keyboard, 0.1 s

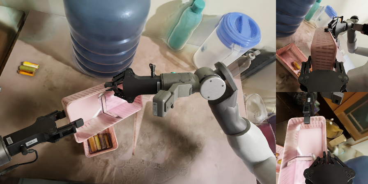R 9 431 204, -97 25 -1, -20 -74 64, 3. L -71 456 122, 79 27 55, 58 -62 -53, 59. Camera 706, 19 89 41, 98 -21 0

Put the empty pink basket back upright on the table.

R> x3 L> z14
